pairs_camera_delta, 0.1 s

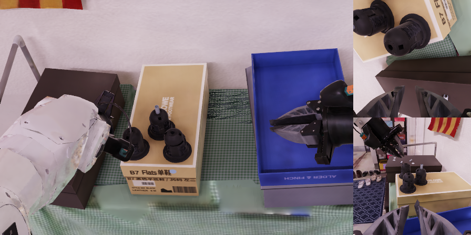R 169 20 912, -85 8 53, 28 -77 57, 15. L -144 25 1006, 4 2 100, -45 89 0, 20. Camera 957, -14 -61 -78

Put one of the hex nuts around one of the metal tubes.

R: rotation rx=+0.0 ry=+0.0 rz=+0.0 grip=+1 | L: position x=-15 y=+4 z=+2 rotation rx=-2.6 ry=+0.4 rz=-8.9 grip=+1
